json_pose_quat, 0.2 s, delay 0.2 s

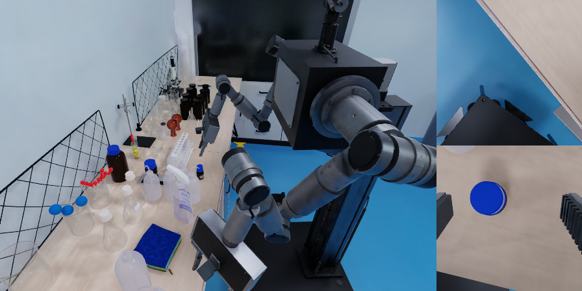R 443 -228 152, 34 2 -94, 7 -100 0, 55. L 411 397 213, 27 -1 -96, 63 -76 18, 92. Base. Camera 401 695 806, -3 -82 -56, -100 4 0
{"right": {"position": [0.443, -0.228, 0.152], "rotation": [0.005, -0.985, -0.032, -0.171], "gripper": 0.055}, "left": {"position": [0.411, 0.397, 0.213], "rotation": [0.053, 0.929, 0.344, 0.125], "gripper": 0.092}, "base": [0.000, 0.000, 0.000]}

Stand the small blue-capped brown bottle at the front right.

{"right": {"position": [0.444, -0.208, 0.149], "rotation": [0.008, -0.988, -0.036, -0.149], "gripper": 0.053}, "base": [0.000, 0.000, 0.003]}
